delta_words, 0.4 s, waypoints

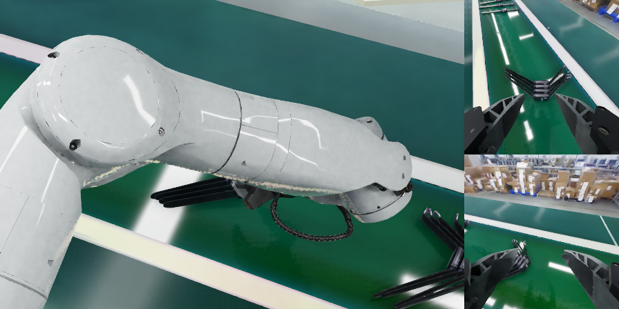R 422 631 235, 8 56 82, 100 1 -10, 79. L 32 698 407, -45 77 45, 71 1 70, 52. Camera 784, 0 85 53, 100 0 0

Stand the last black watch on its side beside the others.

L right 2 up 8 tipnear 1 tipright 2 open 1
